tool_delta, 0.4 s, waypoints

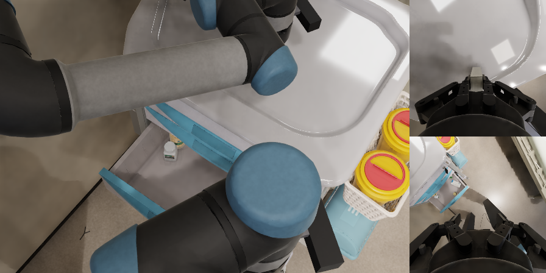R 52 664 151, -2 100 -1, 23 -1 -97, 85. L 127 887 638, 0 100 0, 42 0 -91, 24. Camera 973, 0 88 47, 100 0 0

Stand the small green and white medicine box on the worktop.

R500500500 L499499504500500500476
